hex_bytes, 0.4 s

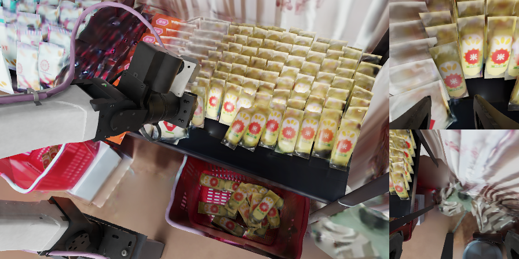R 412 248 87, 12 89 43, 96 1 -29, 90. L -90 463 307, 28 80 54, 89 0 -46, 37. Camera 1022, -13 88 45, 99 15 0

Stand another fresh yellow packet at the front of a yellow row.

8008008008008008000006108B773784280F7DC919
